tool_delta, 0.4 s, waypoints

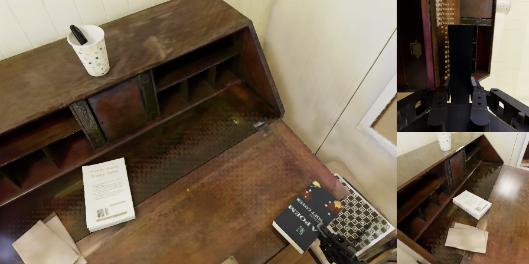R 341 792 226, -55 -5 83, 3 -100 -4, 27. Camera 782, 0 81 58, 100 0 0

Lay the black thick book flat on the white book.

R551595560501501500473
